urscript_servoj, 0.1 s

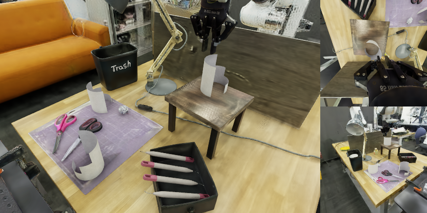R joints -2 38 -10 -81 8 120 -12, 720 -127 272, 3 0 -100, 5 100 0, 24. Camera 190 -381 486, 61 51 -61, 64 -77 -1
servoj([-0.0413, 0.6640, -0.1796, -1.4084, 0.1364, 2.0939, -0.2172])
rq_move(186)

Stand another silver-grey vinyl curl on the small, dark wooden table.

servoj([0.0339, 0.5478, -0.1798, -1.5777, 0.1097, 2.1184, -0.1963])
rq_move(152)
